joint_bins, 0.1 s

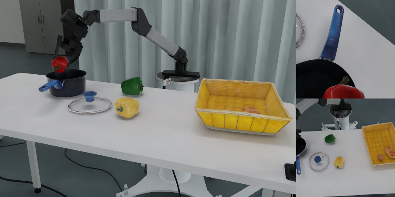R joints -49 145 144 -45 -30 -67, 454 -447 135, 77 -13 -63, 27 -83 50, 58. Camera 1599 301 441, -90 -27 -34, -29 96 0

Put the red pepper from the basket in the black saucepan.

128 126 119 135 129 128 174
